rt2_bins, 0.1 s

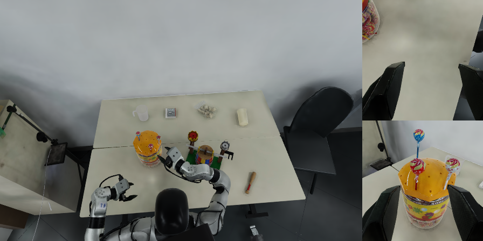R 317 51 282, 67 71 -20, 73 -69 -1, 47. L 188 207 135, 28 -72 -64, -93 -38 1, 56. Camera -106 -13 1159, 57 -3 -82, -5 -100 0

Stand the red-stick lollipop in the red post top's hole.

0 128 130 127 128 128 128 110 128 128 128 128 128 128 80
